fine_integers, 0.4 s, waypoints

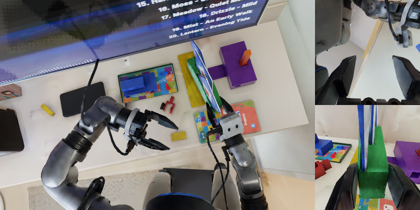R 306 -70 72, 90 41 -15, 42 -91 1, 34. L 203 45 176, -37 -93 -6, 87 -32 -38, 53. Camera 156 -6 850, 18 12 -98, 3 -99 -12
30615,-7000,7214,-21403,-4784,-18467,3432,20309,4463,17633,13757,14023,-17033,5259

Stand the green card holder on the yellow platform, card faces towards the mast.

31352,-4778,7414,-21173,-4314,-19258,0,20309,4463,17433,13842,13923,-16940,5376
